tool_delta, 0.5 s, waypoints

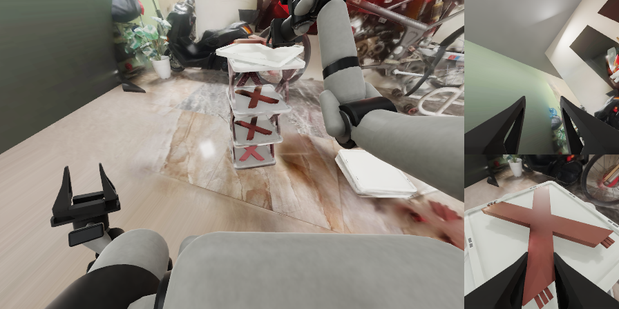R 145 119 681, -31 48 82, 94 1 35, 32. L -299 245 197, 5 -82 57, 76 40 51, 46. Base. Camera 733, 0 71 70, 100 1 0

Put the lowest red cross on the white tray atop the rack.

R486504507500500501468 L500500500500500500501 B500500500
